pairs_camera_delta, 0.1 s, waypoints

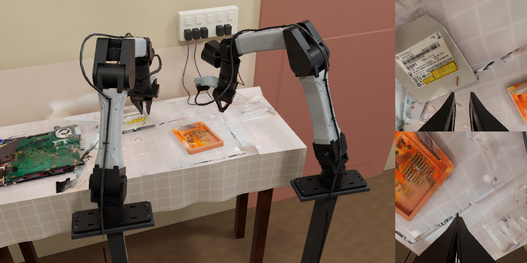R 82 -78 1372, -11 74 66, 29 -62 73, 2. L -179 -72 1390, 1 77 64, 100 4 -7, 21. Camera 819, 0 -81 -58

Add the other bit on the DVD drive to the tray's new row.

R: position x=-69 y=+44 z=-53 rotation rx=-6.4 ry=+28.0 rz=+23.6 grip=-2 | L: position x=-8 y=+6 z=+8 rotation rx=-0.7 ry=+3.7 rz=+2.7 grip=+1
